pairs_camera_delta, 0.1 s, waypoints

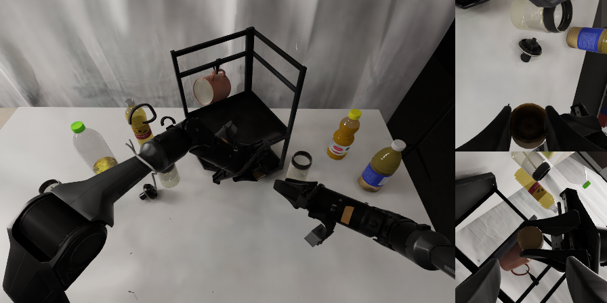R 132 78 592, -78 -32 54, -56 -2 -83, 56. L 76 51 631, 71 38 59, 69 -53 -49, 30. Camera 717, -3 -62 -79

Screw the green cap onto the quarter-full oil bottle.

R: position x=-7 y=-5 z=+6 rotation rx=+2.5 ry=-0.9 rz=-2.0 grip=-1 | L: position x=+0 y=+1 z=-1 rotation rx=-0.1 ry=+0.5 rz=+0.2 grip=-5
